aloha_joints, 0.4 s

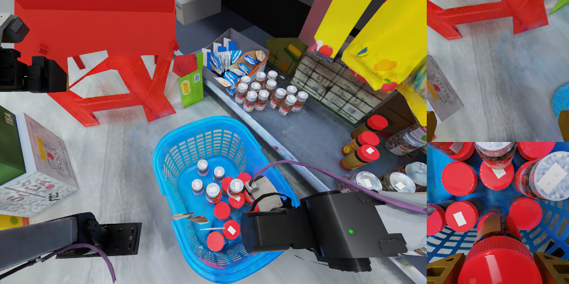R joints 91 64 43 -62 12 66, 30 -125 219, 21 14 -97, 42 -91 -4, 50. L joints 12 77 98 -83 6 11, 277 351 435, 47 0 -88, -2 -100 -1, 93. Camera -13 8 694, 49 -4 -87, -4 -100 2
[0.202, 1.345, 1.710, -1.451, 0.097, 0.197, 1.00, 1.585, 1.109, 0.751, -1.077, 0.209, 1.145, 0.54]

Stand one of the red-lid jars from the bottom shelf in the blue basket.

[0.202, 1.345, 1.710, -1.451, 0.097, 0.197, 1.00, 1.595, 1.132, 0.735, -1.081, 0.234, 1.152, 0.09]
